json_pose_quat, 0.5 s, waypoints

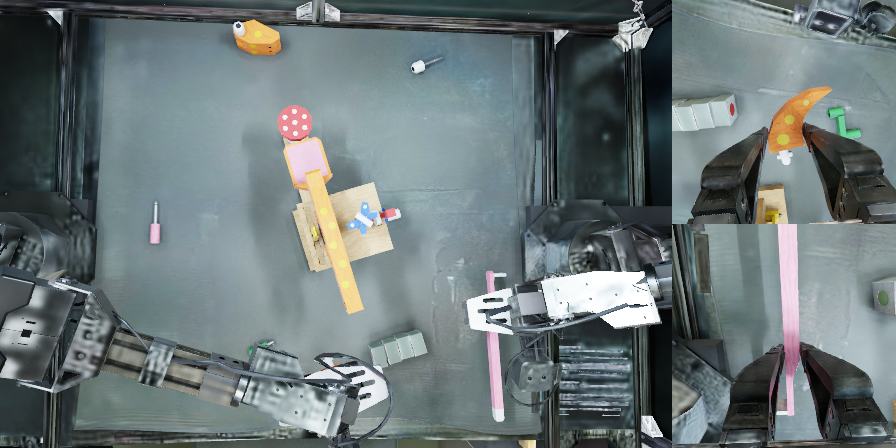R -98 -299 65, -25 -1 -97, -5 100 0, 13. L -193 -30 101, -17 -6 -98, -26 97 -2, 33. Camera 10 10 846, 5 -6 -100, 1 -100 6
{"right": {"position": [-0.098, -0.299, 0.065], "rotation": [0.128, 0.024, -0.991, 0.003], "gripper": 0.013}, "left": {"position": [-0.193, -0.030, 0.101], "rotation": [0.087, 0.128, -0.988, 0.020], "gripper": 0.033}}

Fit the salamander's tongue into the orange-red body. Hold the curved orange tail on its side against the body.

{"right": {"rotation": [0.128, 0.024, -0.992, 0.003], "gripper": 0.000}, "left": {"position": [-0.128, -0.065, 0.188], "rotation": [0.080, 0.066, -0.995, 0.004], "gripper": 0.000}}
